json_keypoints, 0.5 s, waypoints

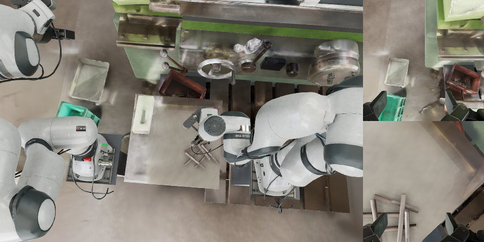R 100 -92 129, 13 1 -99, 73 -68 9, 89. L 352 480 463, 48 0 -88, 0 -100 0, 89. Camera -140 7 1242, 26 1 -97, 8 -100 1
{"right": {"points": [83.9, -93.3, 247.9, 60.1, -54.5, 124.2, 139.6, -128.8, 133.8]}, "left": {"points": [294.5, 479.9, 568.4, 352.1, 425.6, 463.0, 352.5, 534.5, 463.4]}}

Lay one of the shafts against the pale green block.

{"right": {"points": [-28.1, -98.7, 201.8, -72.8, -67.8, 81.7, 16.7, -130.4, 82.0]}}
